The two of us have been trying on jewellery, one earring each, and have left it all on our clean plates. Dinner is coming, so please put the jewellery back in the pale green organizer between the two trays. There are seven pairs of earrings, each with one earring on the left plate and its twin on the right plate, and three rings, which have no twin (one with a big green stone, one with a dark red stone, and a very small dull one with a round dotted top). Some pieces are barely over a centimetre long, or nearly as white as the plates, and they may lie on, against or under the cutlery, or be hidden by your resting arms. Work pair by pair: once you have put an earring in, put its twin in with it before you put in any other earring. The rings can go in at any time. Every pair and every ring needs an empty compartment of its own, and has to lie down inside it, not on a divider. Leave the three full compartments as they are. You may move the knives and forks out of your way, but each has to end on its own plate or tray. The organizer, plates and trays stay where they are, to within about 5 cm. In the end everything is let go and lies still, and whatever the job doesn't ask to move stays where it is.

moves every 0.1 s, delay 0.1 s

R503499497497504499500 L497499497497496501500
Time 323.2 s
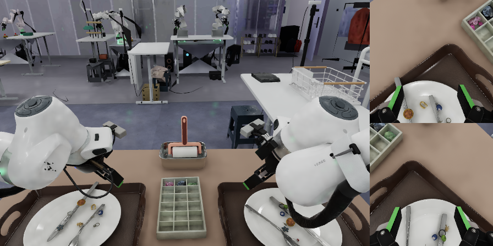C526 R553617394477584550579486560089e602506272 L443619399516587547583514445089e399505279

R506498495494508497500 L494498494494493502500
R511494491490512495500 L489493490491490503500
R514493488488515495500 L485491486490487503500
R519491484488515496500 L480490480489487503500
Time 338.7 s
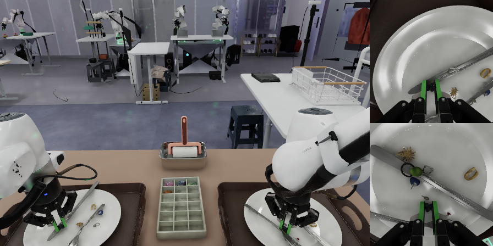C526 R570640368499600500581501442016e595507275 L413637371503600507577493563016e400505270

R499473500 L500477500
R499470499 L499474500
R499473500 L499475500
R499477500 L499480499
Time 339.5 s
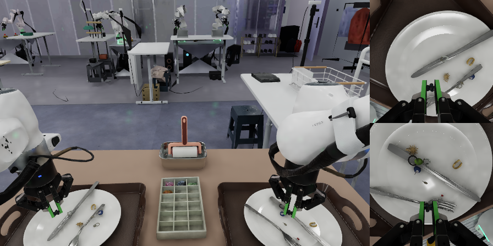C526 R570625368500600500581500442016e596507265 L413624371503600507577493563016e400507259

hold
hold
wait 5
L510500504499503500490
L521500507499505500490
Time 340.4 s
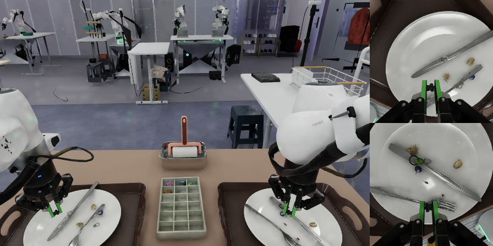C526 R570625368499600500581501442016e596507265 L413624371502600507578494563016e400507260

L536501512499508500490
L543502514499509500490
L553501518499510500490
L559501521498509500490
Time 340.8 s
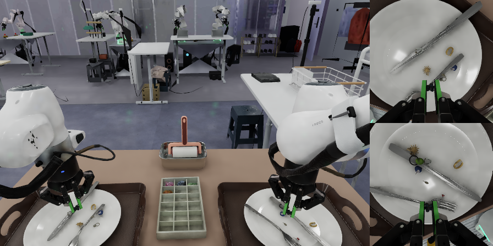C526 R570625368499600501581501442016e596507265 L428624376502600506585495553016e401506269

L563501522498509500490
L562502521498509501490
L560501521499509501490
L561500520499510501490
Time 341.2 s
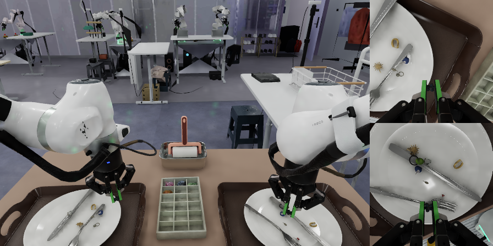C526 R570625368499600501581501442016e596507265 L454624384502600504592496540016e406506286

L560501521499510501490
L561501521498509501490
L561503522498509501490
L561503523498510501490
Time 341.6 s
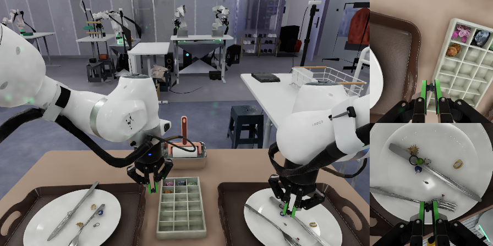C526 R570625368499600501581501442016e596507265 L479624393502600502597498526016e413510303

L552507523499510501490
L545510522499509501490
L533514519499509501490
L528515516499510501490
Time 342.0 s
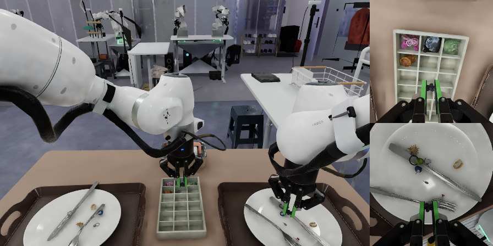C526 R570625368499600501581501442016e596507265 L500627402501600501599499511016e421519319

L516515510499507501490
L508514504499505500490
L502512500
L502511500
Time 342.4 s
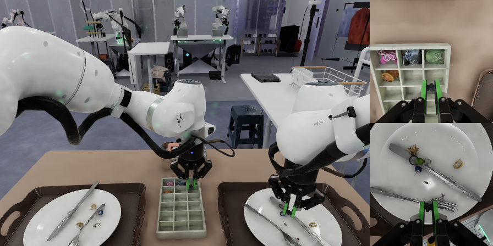C526 R570625368499600501581501442016e596507265 L505633406499600500600501502016e425526326

L502510500
L502508500
L502503500500500500514
L502501500500500500506
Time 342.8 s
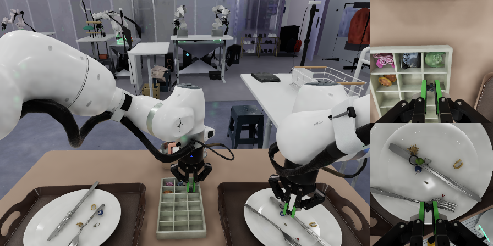C526 R570625368499600501581501442016e596507265 L505636406500600500600500501016e426526327

L501492499500500500506
L499484499
R491500506500497500490 L487477494499507499500
R481500512500493500490 L477476489499515499500
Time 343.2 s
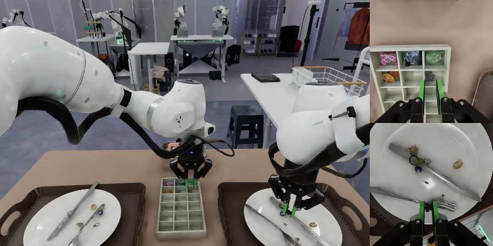C526 R570625368499600501582501443016e596507266 L504631406499600500600501499022e424524324

R470501520499490499490 L459483482499522499492
R466501524499489499490 L450489477499527498492
R456500531500489500490 L442497474498528498494
R450499535500489499490 L440501475499528498500
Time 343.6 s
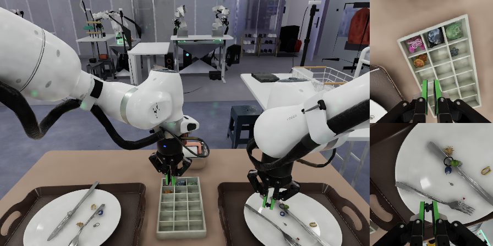C526 R556625377499600500590501456016e595507279 L486624399500600499594500465014e416515313

R447499537500488499490 L441502474499528498500
R448500536499488499490 L442502474499527497500
R450500536500489499490 L442501476499527498500
R448500536500489499490 L444502477499528498500
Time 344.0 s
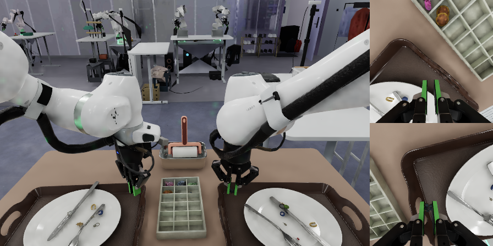C526 R533626392498600500596502473016e591511300 L460624389500600497571498429014e409508297

R453503532500489499490 L453505480499528499500
R461506529499489499490 L459508483499528499500
R471509522500488499490 L470510487499528499500
R476510518500488499490 L474510490499528499500
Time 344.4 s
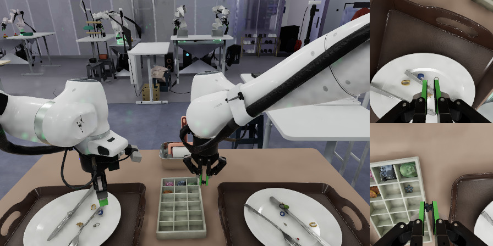C526 R514628404499600500600501490016e586521318 L440626381499600495535496406014e405505285

R487511510500492499490 L483507493500520499500
R495511506500495499490 L490505496500513500500
R501510502 L497502498500507500500
R500508501
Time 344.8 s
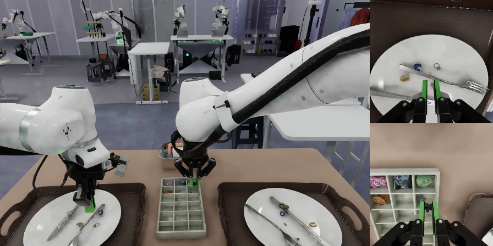C526 R509634408500600499600501501016e583527325 L433628378498600495508495400014e404505283

R501506501
R501504501
R501501501501500500514
R500499500501500500506
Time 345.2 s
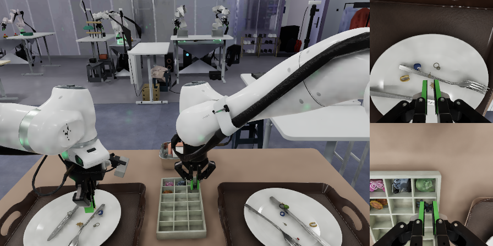C526 R509637408499600499600501502016e582528326 L433628378498600495508495400014e404505283

R501490500500500500506
R503482499
R513475493500498500500
R522474487500496500500
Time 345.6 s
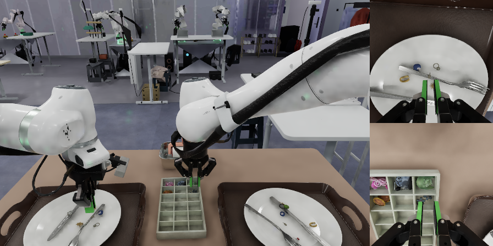C526 R509632408499600499600501502021e583526324 L433628378498600495508495400014e404505283

R538481478500494500500
R546488472500493500500
R553496468500493500492
R553498468501492501493
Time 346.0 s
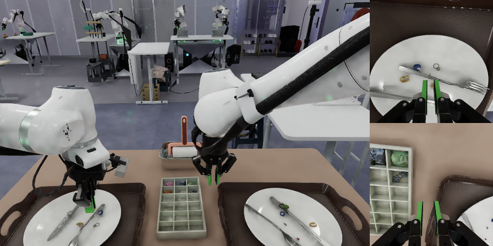C526 R526626399500600499599500511020e589516311 L433628378499600495508495400014e404505283

R554499468501492501495
R554500468501492500500
R552501469500492500500
R550501470500493501500
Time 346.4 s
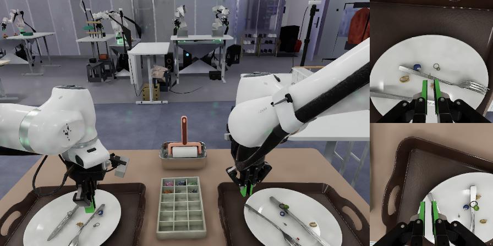C526 R548625386500600499597500524014e594509291 L433628378499600495508495400014e404505283

R544506475500493501500
R537511478501492500500
R526515483501492500500
R523513487501493500500
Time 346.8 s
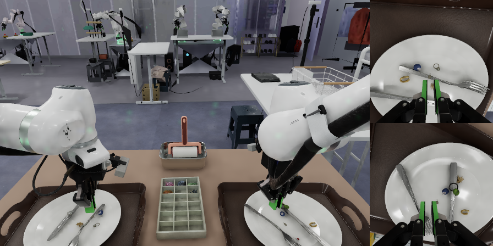C526 R566629376500600499594501535014e595507278 L433628378499600495508495400014e404505283

R515508491500495500500
R510505494500496500500
R504502497
R502500499
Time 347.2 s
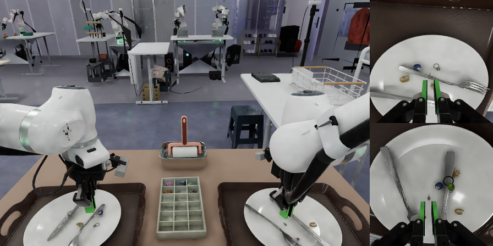C526 R571632373499600499591501542014e596507276 L433628378499600495508495400014e404505283

hold
hold
R501506499 L499507500
R501514499 L499514500
R500518500 L499517500
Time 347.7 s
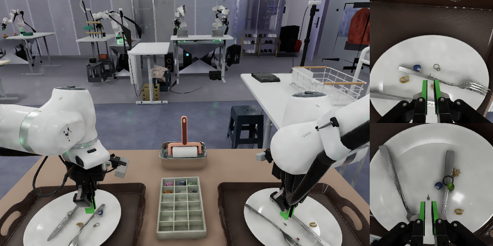C526 R571634373499600499591501542014e596507276 L433630378499600494508494400014e404505284

R500517501 L499514500
R501511501 L499509500
R502508500 L499507500
R502505501 L499505500
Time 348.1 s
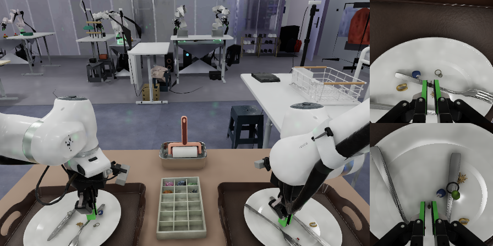C526 R571640373499600499591501542014e596507281 L433635378499600494507494400014e405505287

R501505501 L499505500
R501504500 L499505500
R501503500 L499506500
R501502500500500499486 L499505499500500501486
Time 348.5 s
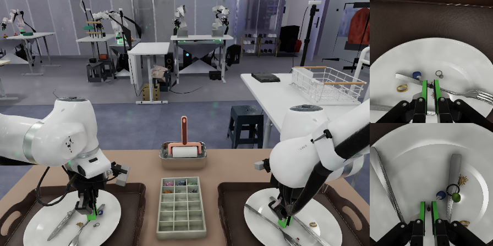C526 R571641373499600499591501542014e596507282 L433636378499600495508495400014e405505288

R501502500500500499486 L499505499500500501486
R501502500500500499489 L499505500500500500488
R502502500 L499505500
R501499500 L499502499
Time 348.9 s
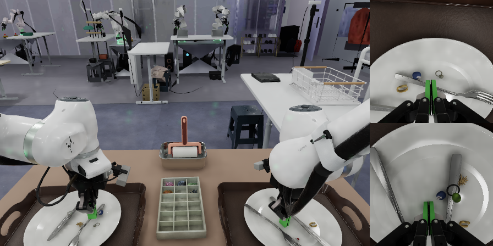C526 R571641373500600499591501542004e596507282 L433636378499600495507495400005e405505288

R501496500 L499500499
R501488499 L499494499
R500480499 L499488498
R500471499 L499478498
R499469499 L499474498
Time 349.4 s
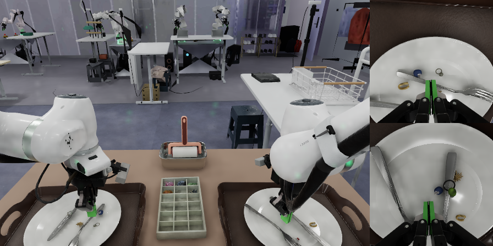C526 R572636373500600500591500542004e596507278 L433633379499600495507495400005e404505286

R499472499 L499477498
R499476498 L500482498
R499487498 L500492498
R499495499 L500497499
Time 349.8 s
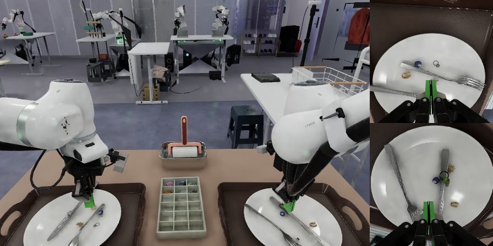C526 R572626373500600500591500542004e596507272 L433624378499600495507495400005e404505281

R498500499
hold
R498498500
R499498500
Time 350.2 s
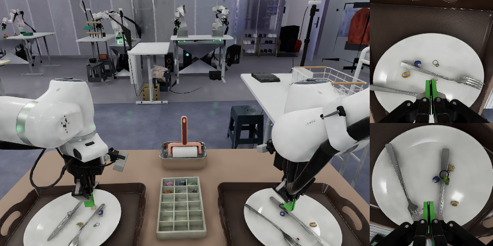C526 R572625373500600499591500542004e596507271 L433624378499600495507495400005e404505281

hold
hold
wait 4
L511500503500492500496
L522500506501485500496
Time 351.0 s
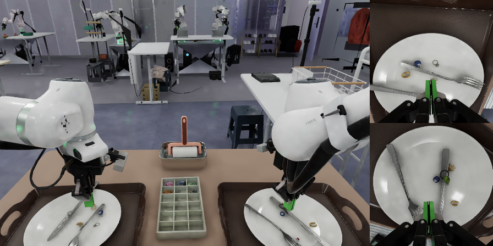C526 R572625373500600499591500542004e596507271 L433624378499600494510495401005e404505281

L538500510501479501496
L545501512501473500496
L556500516501472500496
L562500519501472500496
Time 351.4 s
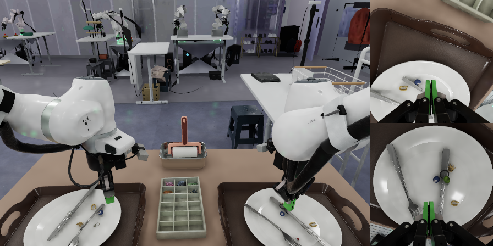C526 R572625373500600499591500542004e596507271 L449624382501600496544496410005e407506288

L566500519501473501496
L565501519501473501496
L564501519501472501496
L564501520501472502496
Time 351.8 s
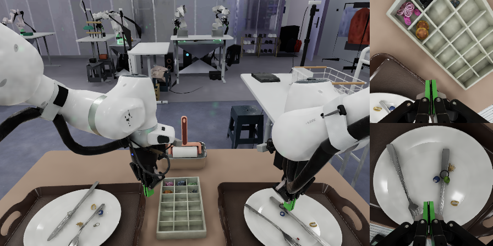C526 R572625373500600499591500542004e596507271 L477624389502600498577497436005e412510303

L556506518500472502496
L549510515500472502496
L536513512501472501496
L530514510501473502496
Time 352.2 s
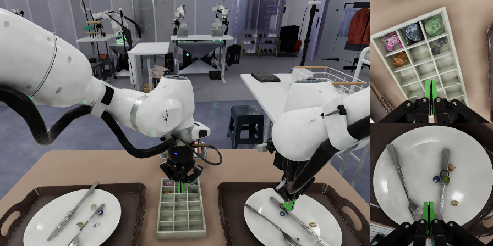C526 R572625373500600499591500542004e596507271 L500628395501600498597498475005e420518317

L517514507501480501496
L508515506501487501496
L501511503501494500496
L500509501
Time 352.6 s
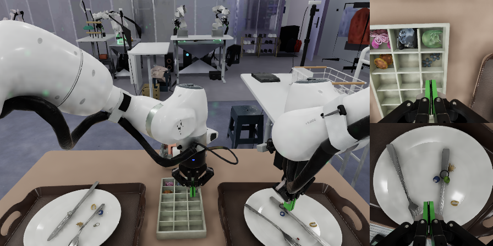C526 R572625373500600499591500542004e596507271 L506634398500600499600500501005e425523322

L501507500
L500506502
L500502502500500500514
L500500501500500500506
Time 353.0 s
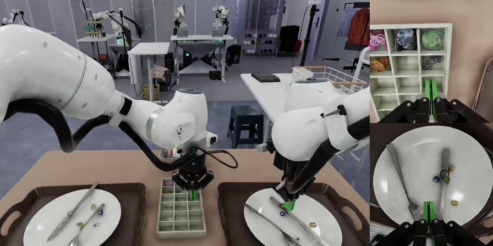C526 R572625373500600499591500542004e596507271 L506637398500600499600500501005e426523322

L500491501500500500505
L499484500
R490500504500502500496 L489475495
R480500507500504500496 L479474490500502500500
